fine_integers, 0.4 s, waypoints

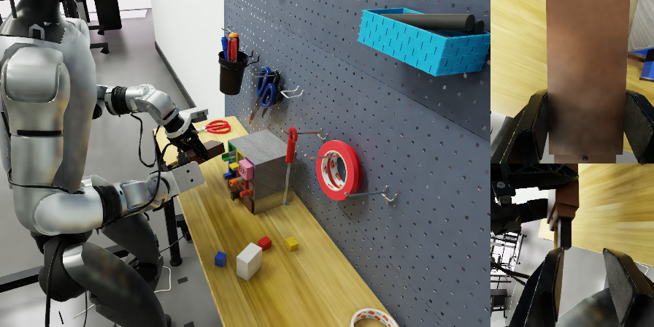R 182 32 96, 41 84 -37, 27 -50 -83, 32. L 243 123 90, 47 2 -88, 49 -84 24, 51. Camera 162 -711 605, 20 81 -55, 97 -24 0
18174,3156,9589,-19992,-248,-6077,3173,24319,12257,8956,28123,8377,7082,5102

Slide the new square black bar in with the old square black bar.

17566,4799,10100,-19447,225,-5861,3048,24350,12244,9026,28099,8376,7017,3856
